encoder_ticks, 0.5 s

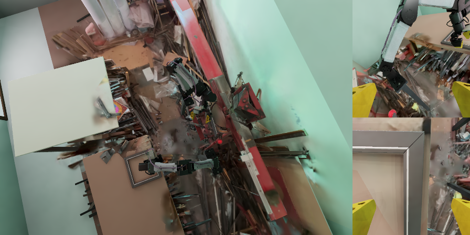R joints 162 145 116 -56 16 70, -460 -112 -32, 0 29 -96, 100 2 1, 94. L joints -66 50 41 -19 54 46, -24 24 256, -54 -79 -28, -70 61 -38, 94. Camera -248 -97 1397, 7 17 -98, 93 -36 0
3891,3694,3363,1413,2229,2845,94,1293,2616,2515,1831,2666,2575,94

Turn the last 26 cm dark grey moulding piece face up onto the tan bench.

3881,3491,3311,1406,2110,2732,94,1293,2616,2515,1831,2666,2575,94
